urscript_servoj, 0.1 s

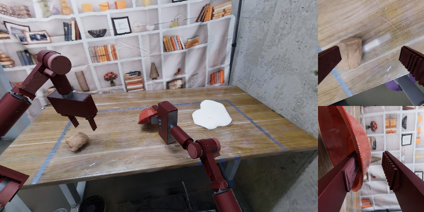R joints 151 -99 -106 -76 16 34 -99, 788 16 135, 89 45 -5, 5 2 100, 31. L joints -7 78 -49 -67 -55 117 -23, 692 316 120, 16 -7 -99, -28 -96 3, 84. Base. Camera 175 0 524, 86 0 -51, 0 -100 0
servoj([2.6404, -1.7297, -1.8472, -1.3214, 0.2863, 0.5897, -1.7303]) # right
rq_move(168) # right
servoj([-0.1281, 1.3684, -0.8518, -1.1760, -0.9532, 2.0448, -0.3994]) # left
rq_move(22) # left
set_base([0.000, 0.000, 0.0000])

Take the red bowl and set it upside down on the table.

servoj([2.6382, -1.7495, -1.8164, -1.3890, 0.2353, 0.7706, -1.7237]) # right
rq_move(125) # right
servoj([-0.1976, 1.3829, -0.8115, -1.0015, -0.9808, 2.0858, -0.2947]) # left
rq_move(14) # left
